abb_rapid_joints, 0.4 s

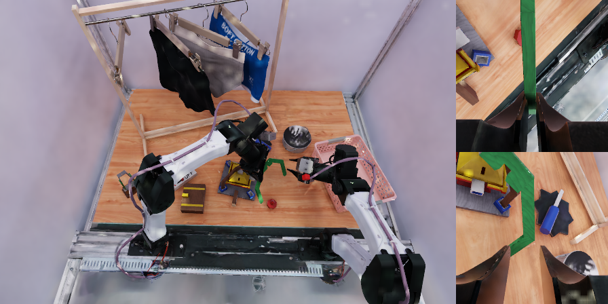R joints 3 53 33 -16 -56 -67, 257 -171 165, 41 85 -33, 82 -18 54, 30. L joints -49 107 97 -56 23 -24, 209 -58 166, -6 -55 -83, -49 -71 50, 8. Camera -165 40 956, 51 2 -86, 2 -100 -1
T_ROB_R: MoveAbsJ [2.5,53.4,32.7,-16.0,-56.5,-67.4], vmax, fine, tool0;
T_ROB_R: g_MoveTo 29.7;
T_ROB_L: MoveAbsJ [-49.3,106.7,96.6,-55.6,23.2,-23.6], vmax, fine, tool0;
T_ROB_L: g_MoveTo 7.8;

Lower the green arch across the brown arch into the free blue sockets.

T_ROB_R: MoveAbsJ [2.4,53.3,33.7,-16.9,-57.4,-67.6], vmax, fine, tool0;
T_ROB_R: g_MoveTo 29.8;
T_ROB_L: MoveAbsJ [-49.1,106.5,97.2,-56.3,22.9,-24.0], vmax, fine, tool0;
T_ROB_L: g_MoveTo 0.0;
